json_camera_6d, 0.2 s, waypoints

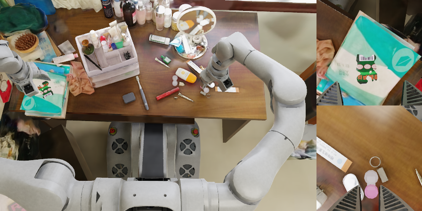R 225 -98 1374, -5 26 97, -82 53 -19, 29. L -516 -91 1239, -10 18 98, -87 46 -17, 101. Camera 1306, 1 -32 -95
{"right": {"position": [0.225, -0.098, 1.374], "rotation": [0.563, 0.806, -0.183, -0.824, 0.534, -0.187], "gripper": 0.029}, "left": {"position": [-0.516, -0.091, 1.239], "rotation": [0.477, 0.872, -0.109, -0.873, 0.457, -0.171], "gripper": 0.101}}

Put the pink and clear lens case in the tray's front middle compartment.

{"right": {"position": [0.223, -0.089, 1.393], "rotation": [0.567, 0.800, -0.196, -0.823, 0.535, -0.192], "gripper": 0.029}, "left": {"position": [-0.517, -0.092, 1.239], "rotation": [0.482, 0.870, -0.106, -0.870, 0.461, -0.175], "gripper": 0.103}}
